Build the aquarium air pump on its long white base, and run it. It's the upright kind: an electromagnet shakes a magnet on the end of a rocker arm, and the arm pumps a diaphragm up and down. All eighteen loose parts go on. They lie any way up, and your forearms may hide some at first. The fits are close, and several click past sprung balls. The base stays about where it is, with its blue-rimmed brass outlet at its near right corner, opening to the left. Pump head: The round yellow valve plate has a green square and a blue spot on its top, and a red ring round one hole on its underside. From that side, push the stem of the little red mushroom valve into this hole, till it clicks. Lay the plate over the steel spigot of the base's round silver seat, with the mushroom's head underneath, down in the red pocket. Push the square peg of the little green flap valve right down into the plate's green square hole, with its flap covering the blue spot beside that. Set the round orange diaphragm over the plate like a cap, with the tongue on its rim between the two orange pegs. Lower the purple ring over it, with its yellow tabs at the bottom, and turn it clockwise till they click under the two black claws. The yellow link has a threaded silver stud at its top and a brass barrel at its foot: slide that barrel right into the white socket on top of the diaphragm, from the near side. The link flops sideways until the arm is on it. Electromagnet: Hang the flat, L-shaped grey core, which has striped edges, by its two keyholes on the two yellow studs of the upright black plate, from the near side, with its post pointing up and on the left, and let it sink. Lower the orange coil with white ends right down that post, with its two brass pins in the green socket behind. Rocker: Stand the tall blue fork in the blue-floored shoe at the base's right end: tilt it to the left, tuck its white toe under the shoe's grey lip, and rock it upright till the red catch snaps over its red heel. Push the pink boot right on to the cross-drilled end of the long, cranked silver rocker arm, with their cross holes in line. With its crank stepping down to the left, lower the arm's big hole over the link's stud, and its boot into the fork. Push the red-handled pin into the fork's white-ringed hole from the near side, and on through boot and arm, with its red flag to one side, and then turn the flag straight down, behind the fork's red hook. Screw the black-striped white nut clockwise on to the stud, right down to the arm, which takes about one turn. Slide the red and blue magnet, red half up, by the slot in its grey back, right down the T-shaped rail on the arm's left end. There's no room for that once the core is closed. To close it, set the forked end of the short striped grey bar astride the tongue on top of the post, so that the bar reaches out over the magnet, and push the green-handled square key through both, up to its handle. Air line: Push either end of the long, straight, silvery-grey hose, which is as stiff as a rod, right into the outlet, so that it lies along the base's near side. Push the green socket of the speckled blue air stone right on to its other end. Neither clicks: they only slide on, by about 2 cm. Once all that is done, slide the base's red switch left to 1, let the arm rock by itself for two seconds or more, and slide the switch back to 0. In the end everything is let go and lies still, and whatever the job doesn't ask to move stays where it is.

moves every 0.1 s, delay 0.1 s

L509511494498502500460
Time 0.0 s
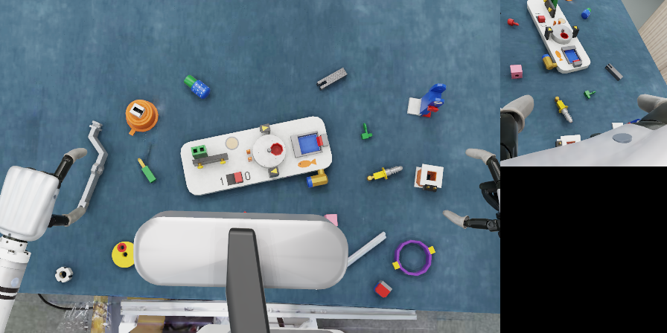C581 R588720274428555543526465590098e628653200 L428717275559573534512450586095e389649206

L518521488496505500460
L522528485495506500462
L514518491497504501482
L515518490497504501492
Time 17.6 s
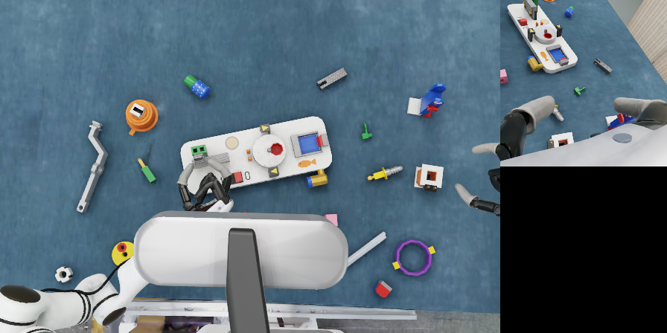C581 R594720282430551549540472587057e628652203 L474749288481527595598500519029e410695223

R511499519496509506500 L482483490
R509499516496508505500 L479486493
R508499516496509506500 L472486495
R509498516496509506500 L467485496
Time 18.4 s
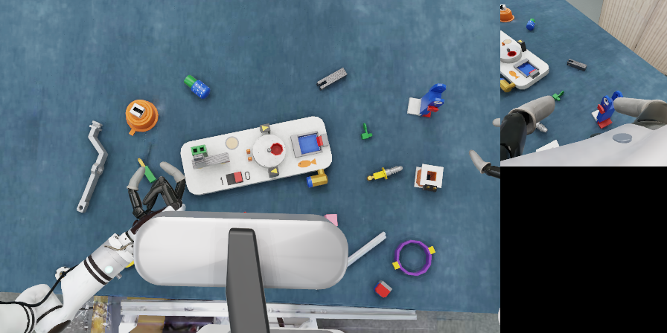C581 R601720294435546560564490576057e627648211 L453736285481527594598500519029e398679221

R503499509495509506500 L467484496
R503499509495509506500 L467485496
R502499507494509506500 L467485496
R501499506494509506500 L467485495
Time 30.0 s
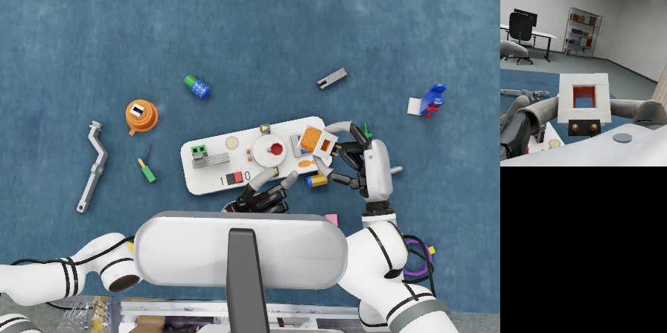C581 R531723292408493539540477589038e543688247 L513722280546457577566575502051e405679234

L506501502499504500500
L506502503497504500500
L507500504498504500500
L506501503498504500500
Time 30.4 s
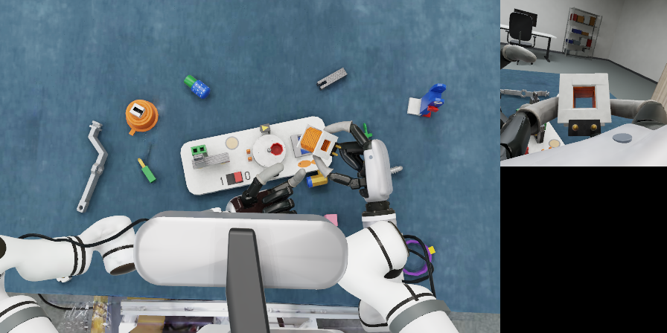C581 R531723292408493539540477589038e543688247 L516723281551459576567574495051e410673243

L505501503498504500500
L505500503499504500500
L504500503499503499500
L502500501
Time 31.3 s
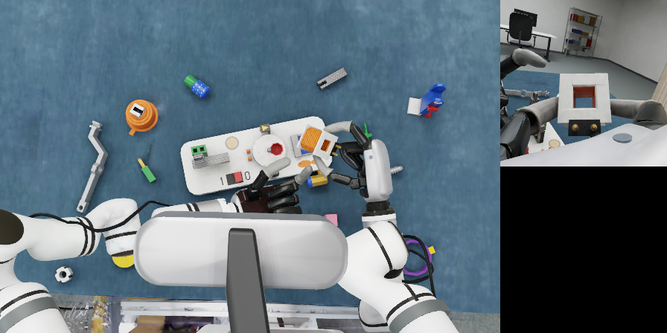C581 R531723292408493539540477589038e543688247 L520723284555461574567574489051e417669251

L518500513
L512501509
L505501509501500499500
L502501511
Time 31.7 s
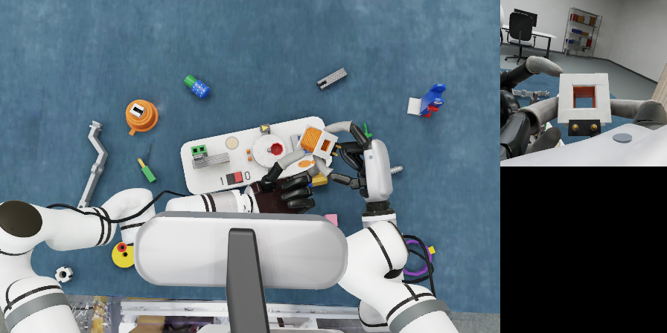C581 R531723292408493539540477589038e543688247 L525723287555460573567573489051e421670253

L501501510
L501501508
L500501507
L500501507
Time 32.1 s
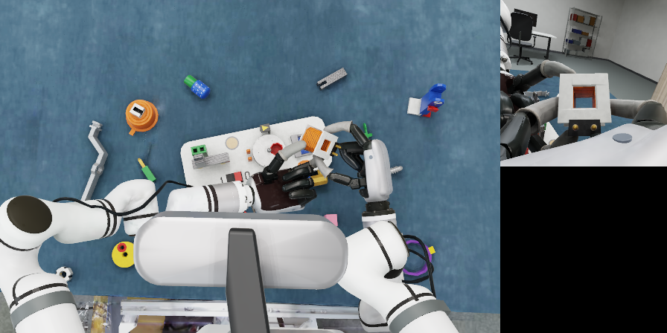C581 R531723292408493539540477589038e543688247 L526724291555459573567573490051e424670255

L500501507
L500501506
L500501503
hold
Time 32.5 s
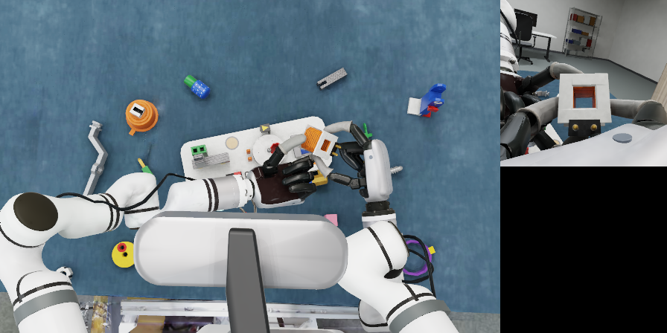C581 R531723292408493539540477589038e543688247 L526724294555459573567573490051e426669256

hold
hold
hold
L500500500500500500460
L500500500500500500460
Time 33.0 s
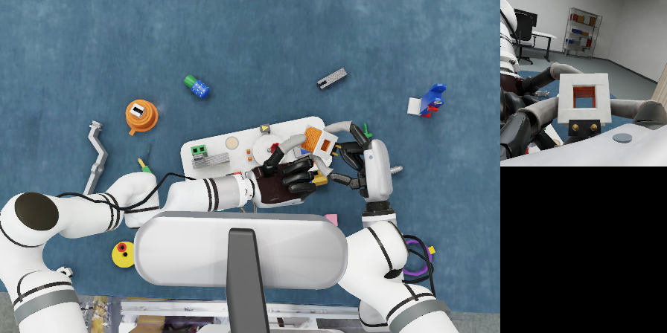C581 R531723292408493539540477589038e543688247 L526724294555459573567573490045e426669256

L500500500500500500466
L500500500500500500466
L500500500500500500466
hold
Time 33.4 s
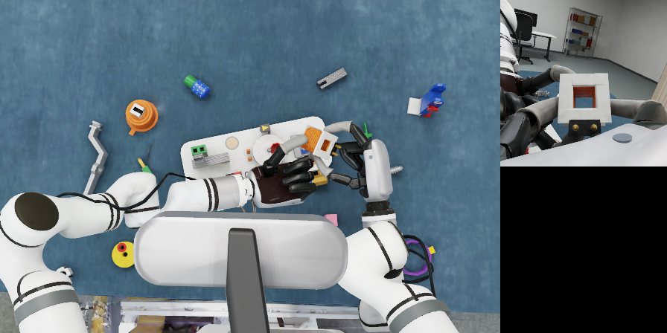C581 R531723292408493539540477589038e543688247 L526724294555459573567573490039e426669256

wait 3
R500500500500501500515
R500500500500501500515
R500500500500500500514
R500500500500500500505
hold
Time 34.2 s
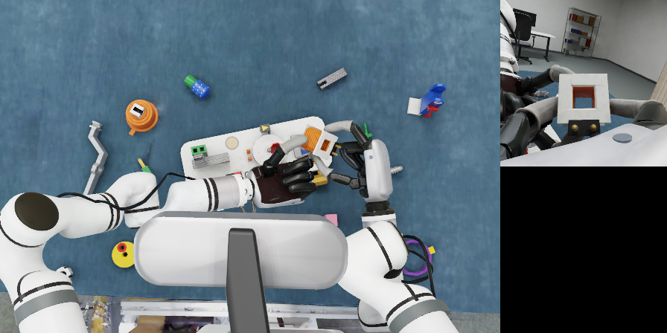C581 R531722293409493540540477589041e544688247 L526724294555459573567573490038e426669256

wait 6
R510511498 L495500503493496497490
R519522497 L490500507486493494490
R529519496 L489499507486492493490
R533511496 L490498506489493494490
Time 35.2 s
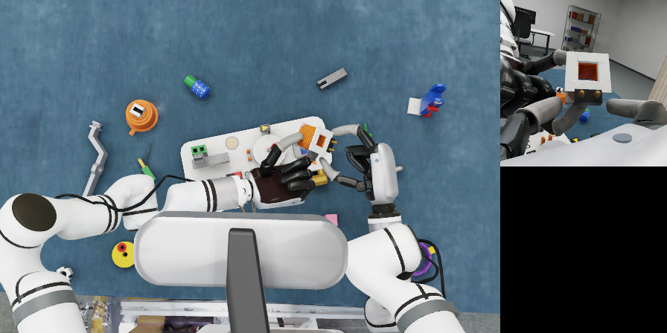C581 R536728292409494540541477589042e550692246 L524725295549467581571568485038e425669255

R533508497 L491499505490494495490
R534504497 L491497506490494495490
R536499498 L491498506490494495490
R538498499 L492497506490494494490
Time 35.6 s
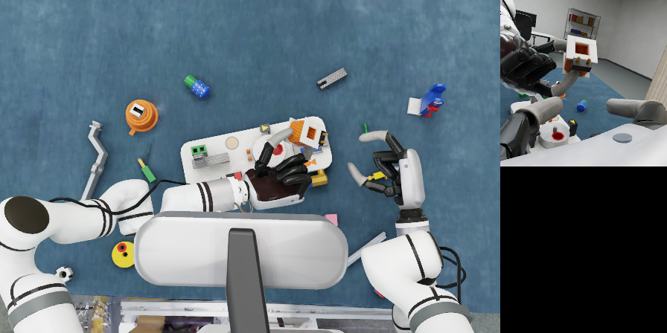C581 R550730290409493540541478589042e559696244 L520725297539478589577561482038e423669254

R524499499 L495497504494496496490
R524498499 L495497504494496496490
R531497498 L492498504492495495490
R538497498 L491498505491494495490
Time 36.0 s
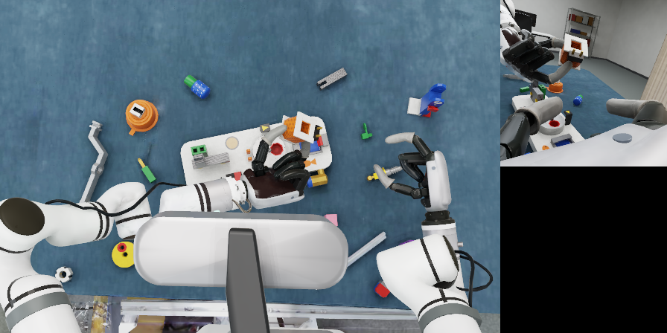C581 R561730289409493540541478589042e565698243 L518725299532486594581555480038e422669254

R524498499 L494497504494496496490
R524498498 L494497503493496496490
R530497497 L492498503491495495490
R538497497e539495495 L492497504490494494490
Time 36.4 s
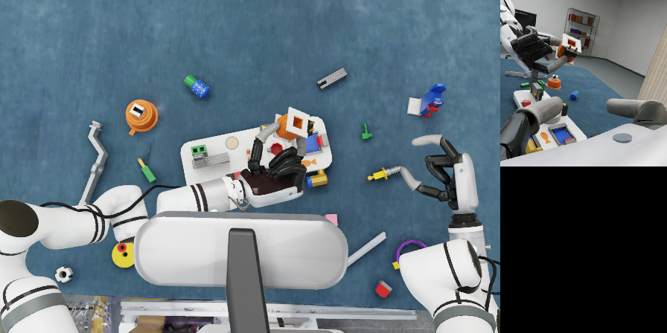C581 R573729288409493540541477589042e574699241 L515725300526496597585548479038e420668253

R524498498e529494497 L495497504494496496490
R521491491 L493497503492495495490
R522487483 L489497504487493493490
R515494486 L492496503492495495490
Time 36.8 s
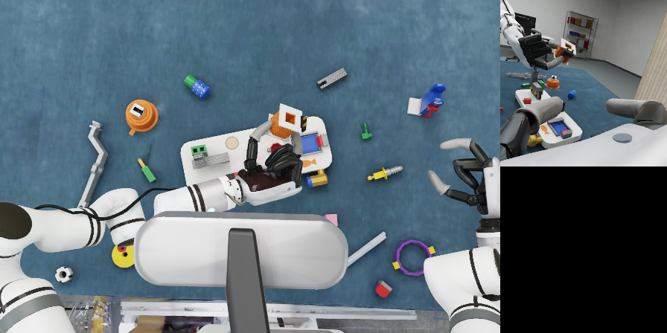C581 R584726285409491540541478589042e582699239 L512725301519508598590539479038e418667252

R503501494 L492496503492494494490
L489498502487492492490
L487497503485491491490
L488496502485492490490
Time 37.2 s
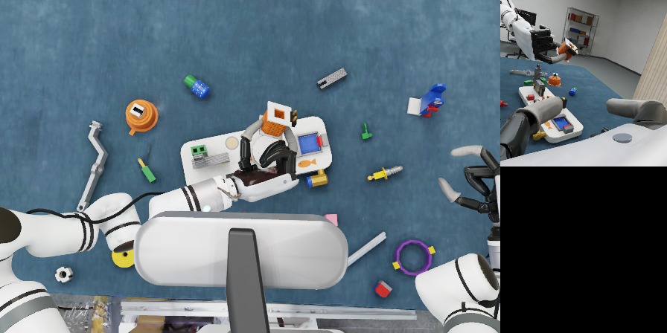C581 R586725282409493540541477588042e580702236 L508725301511524597595528483038e416666250

L488496501485492490490
L488496501486491490490
L489497500486491490490
L489498499485491490490
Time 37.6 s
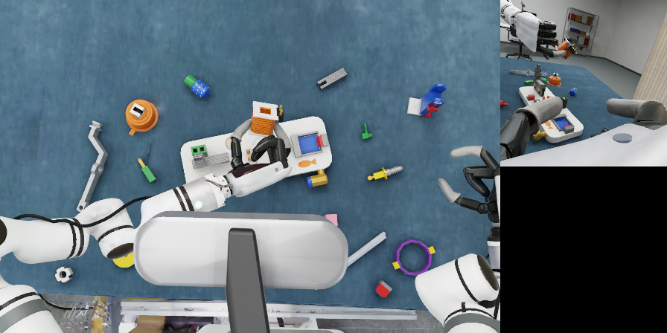C581 R586725282409493540541477588042e579702235 L504725301504544590599512490038e413664248

L489497499486492490490
L489497499486492490490
L490497499486491489490
L490497498486491489490
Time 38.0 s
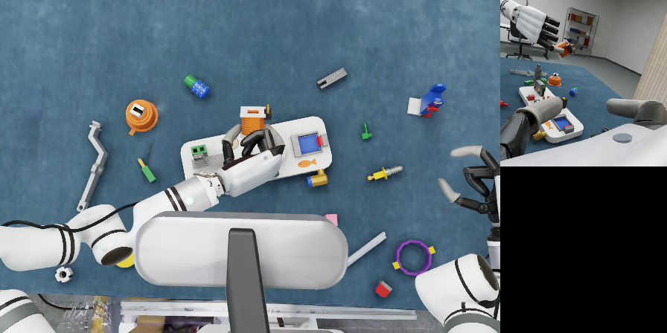C581 R586725282409493540541477589042e579702235 L500725300502563578600497500038e410662246

L491497497486491489490
L491497497487491489490
L492497497487491488490
L491497497487492488490
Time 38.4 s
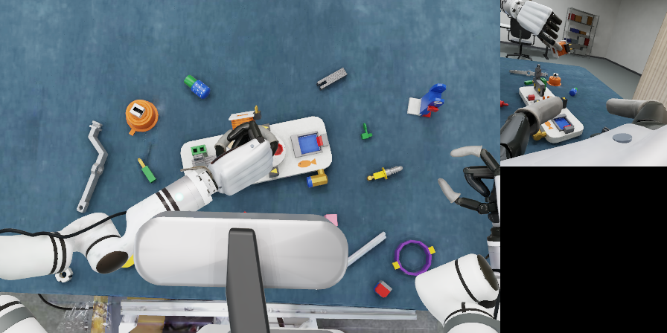C581 R586725282409493540541477589042e579702235 L496725298504579561597482517038e406661243

L492497497487492489490
L492497497487491489490
L493497496487491488490
L493498496487491487490
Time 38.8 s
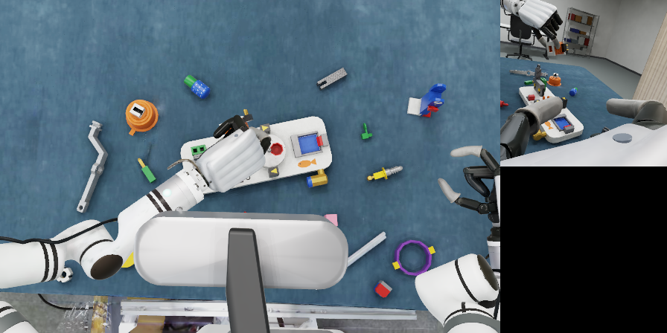C581 R586725282409493540541477589042e579702235 L493725296511589545590472533038e404661240

L493498496487491487490
L493498496488491488490
L493497496488491488490
L494498496488491487490
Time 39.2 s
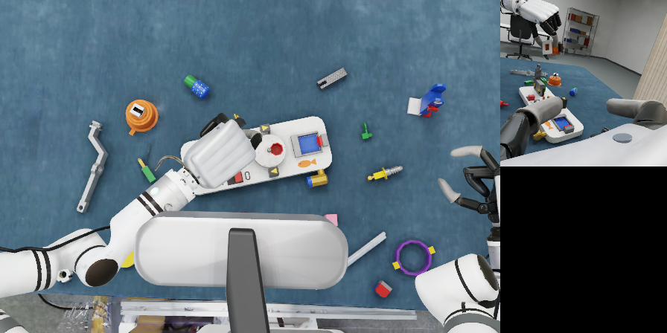C581 R586725282409493540541477589042e579702235 L491725294523593529580465549038e401661237

L495498499494495492490
L496498499494495492490
L495498498490492489490
L494498497488490487490
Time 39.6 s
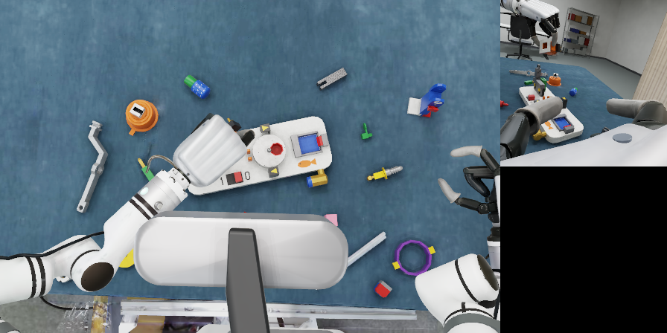C581 R586725282409493540541477589042e579702235 L489725293532593520571463559038e400662234

L494498497489491487490
L496498499494495492490
L498498501499498498490
L500498501
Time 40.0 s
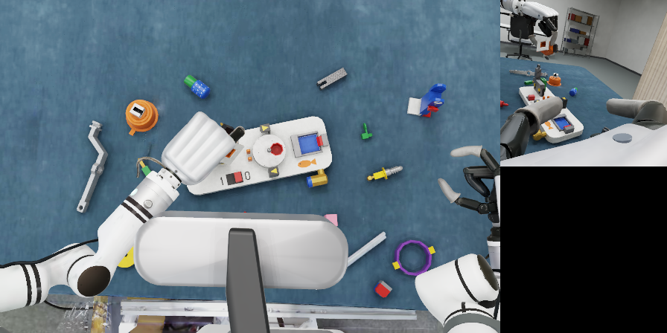C581 R586725282409493540541477589042e579702235 L488725291542590512560462570038e398663231

hold
hold
hold
L498499499495496494490
L496500498491492488490
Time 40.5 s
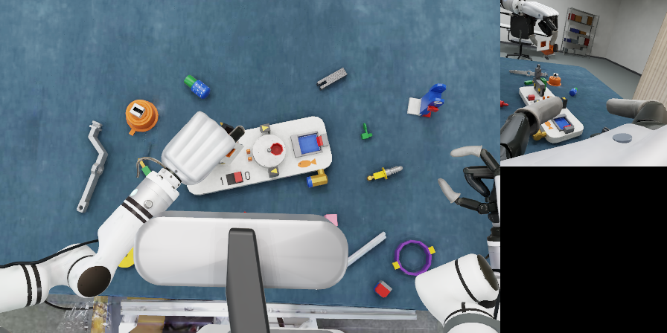C581 R586725282409493540541477589042e579702235 L488725291545589511558462572038e398664230

L494501498489491486490
L494501497489491486490
L493501498490491487490
L493502498490490486490
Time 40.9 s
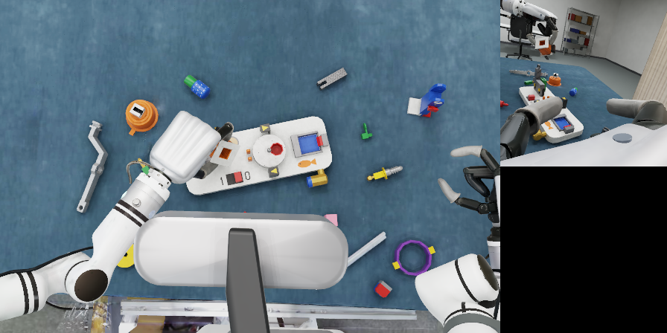C581 R586725282409493540541477589042e579702235 L486725290558581504542465584038e396665227

L493502499490490486490
L493503499490490486490
L492504500491490486490
L491506500491490486490
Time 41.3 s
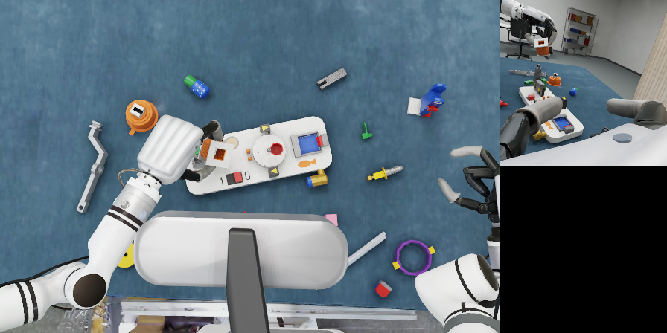C581 R586725282409493540541477589042e579702235 L483726290573568502524472593038e395669222

L489508501492490486490
L489508501492489486490
L488511501492489486490
L488511501492489485490
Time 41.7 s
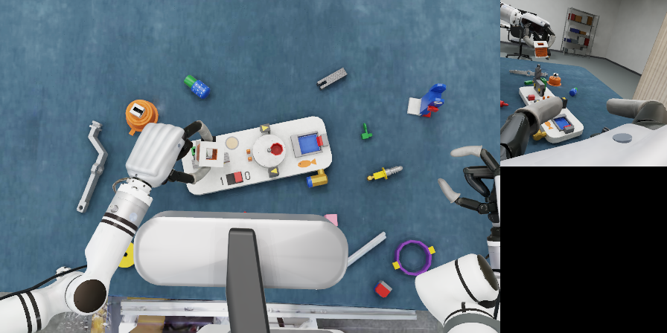C581 R586725282409493540541477589042e579702235 L480729290585552506505481598038e395674216

L488512502493490487490
L490511501494492489490
L492509501495493492490
L495506500498496496490
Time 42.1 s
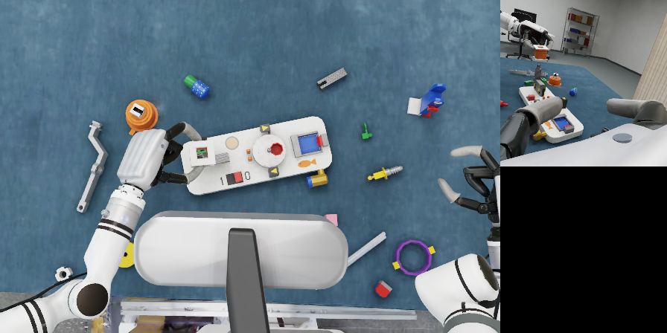C581 R586725282409493540541477589042e579702235 L476733290592537513489492599038e396679211

L496504501498497496490
L494506501497496495490
L494507501497496494490
L495507500497496494490
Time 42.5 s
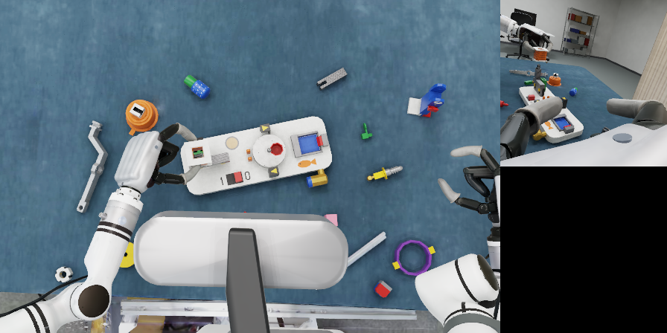C581 R586725282409493540541477589042e579702235 L474734291594531517483497599038e396681210

L495506500497496495490
L497504500498497497490
L498502500
hold
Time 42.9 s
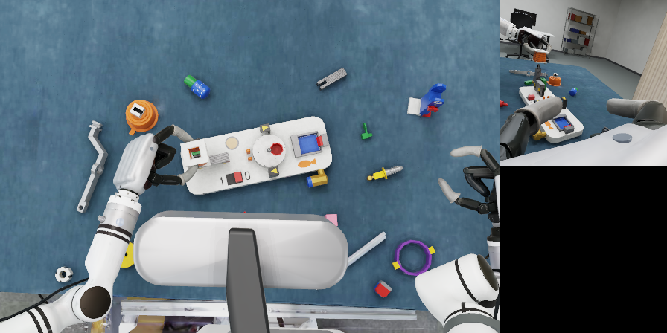C581 R586725282409493540541477589042e579702235 L473736291594526520479501598038e397683208

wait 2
L500503501500501501490
L501505502499502502490
L502507501
L500507500
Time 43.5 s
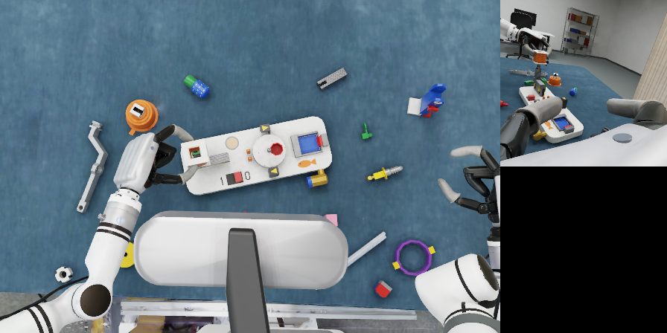C581 R586725282409493540541477589042e579702235 L473737291594527519480501598038e397683209

L500509500
L501511499
L502512498
L502512498
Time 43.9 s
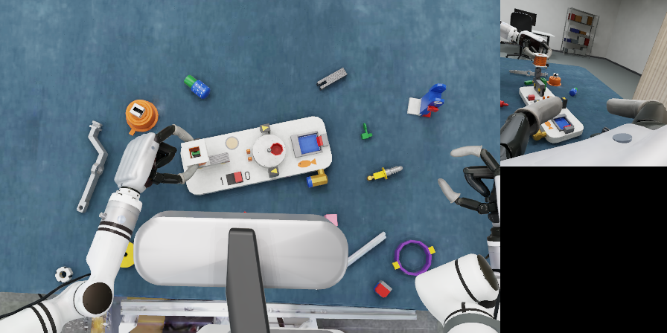C581 R586725282409493540541477589042e579702235 L472741291594527519480501598038e398685209

L501514498
L500515499
L501515499
L501515499
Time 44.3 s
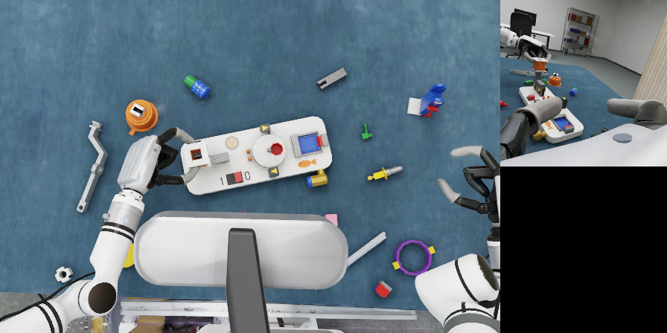C581 R586725282409493540541477589042e579702235 L472745291594527519480501598038e400687209

L501515498
L500514499
L500510499
L500507500
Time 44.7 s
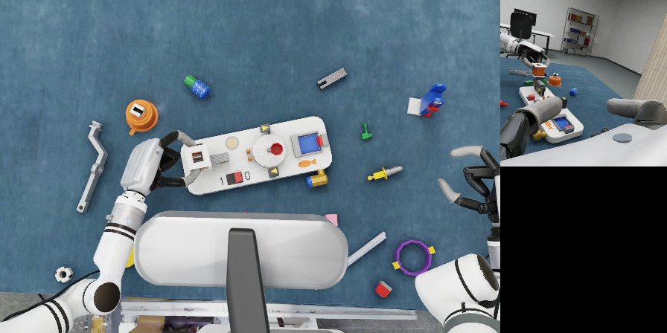C581 R586725282409493540541477589042e579702235 L473750291594527519480502598038e401690209

L500507500
L500508500
L500509499
L500506499
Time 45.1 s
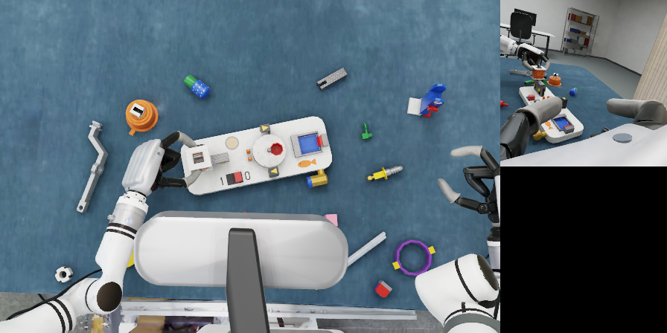C581 R586725282409493540541477589043e579702235 L473753291594527519480502598038e403691210

L500504499
L499503500
L499502500
L500502499
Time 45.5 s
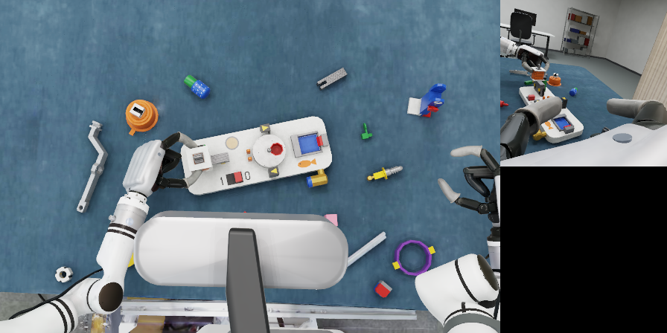C581 R586725282409493540541477589043e579702235 L473754291594527519480501598038e403692210

L500501499
hold
hold
hold
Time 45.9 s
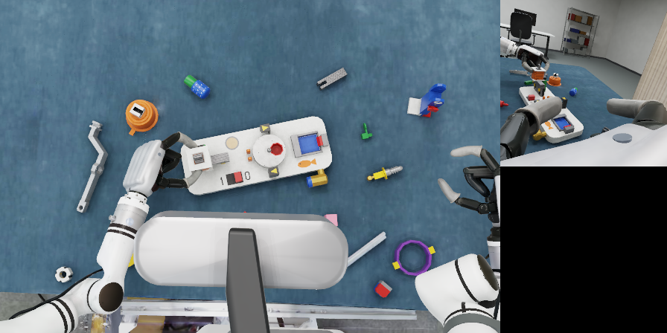C581 R586725282409493540541477589043e579702235 L473754291594527519480501598038e403692210

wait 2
L500501500500500501523
L500500500500500501523
L500501500500500500518
L501499500500500499506
L500500500
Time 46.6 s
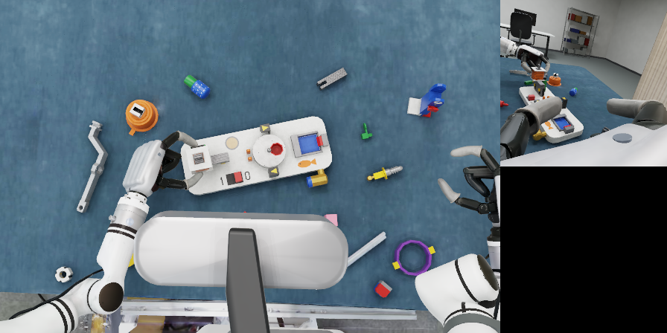C581 R586725282409493540541477589043e579702235 L473754291594528519480501598050e403692210

hold
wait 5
L486496497500500500516
L472493493500500501516
L476496495500500502510
